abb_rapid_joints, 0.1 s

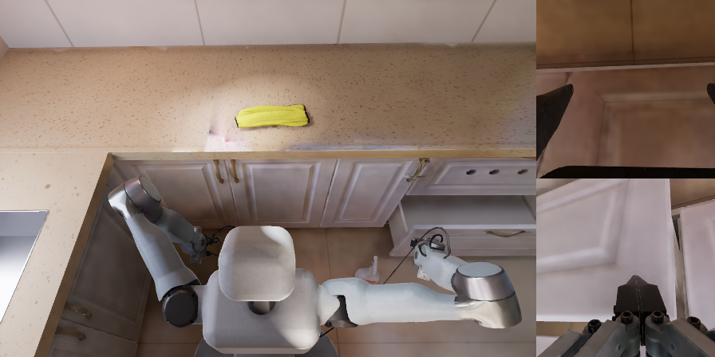R joints -53 -37 -34 115 -63 -4 -9, 319 -637 301, 55 -31 -77, 35 93 -13, 0. L joints 129 58 -34 -118 37 23 20, 401 280 126, 43 -1 -90, 4 100 0, 101. Camera -189 -35 1532, 55 2 -83, 0 -100 -2
T_ROB_R: MoveAbsJ [-53.0,-36.9,-33.6,115.0,-62.5,-4.4,-9.3], vmax, fine, tool0;
T_ROB_R: g_MoveTo 0.0;
T_ROB_L: MoveAbsJ [129.3,58.0,-33.9,-117.6,37.1,23.2,20.0], vmax, fine, tool0;
T_ROB_L: g_MoveTo 101.4;

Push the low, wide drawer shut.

T_ROB_R: MoveAbsJ [-53.2,-34.6,-33.4,111.4,-62.9,-4.8,-7.8], vmax, fine, tool0;
T_ROB_L: g_MoveTo 100.8;
